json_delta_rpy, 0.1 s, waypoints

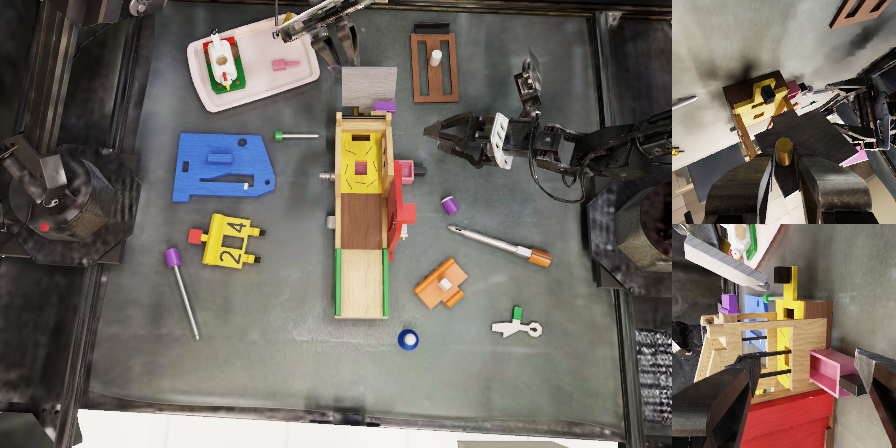R 127 -116 78, 27 87 -42, 5 -45 -89, 62. L 214 32 113, -76 -47 -45, 26 -86 45, 15. Camera -225 26 863, 25 2 -97, 5 -100 0

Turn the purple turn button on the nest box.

{"right": {"position": {"x": -0.4, "y": 0.6, "z": 0.4}, "rotation": {"roll": 0.2, "pitch": -0.3, "yaw": -0.1}, "grip": 1.00}, "left": {"position": {"x": -6.0, "y": -3.0, "z": -9.9}, "rotation": {"roll": -0.7, "pitch": 0.4, "yaw": -0.3}, "grip": 0.00}}
